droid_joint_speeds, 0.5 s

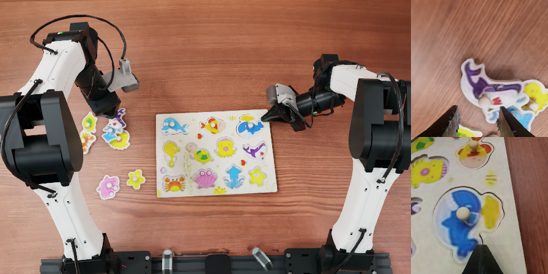R joints -3 130 78 -50 -53 -97, 359 -136 22, -7 81 -58, 99 2 -10, 0. L joints 4 125 94 -67 5 63, 382 265 47, -12 -10 -99, -84 -52 15, 31. Camera 12 19 880, 33 0 -94, -2 -100 -1

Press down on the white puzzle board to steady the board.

[0.00, 0.00, 0.00, 0.00, 0.00, 0.00, 1.00, 0.00, -0.02, -0.01, 0.00, 0.00, 0.00, 0.67]
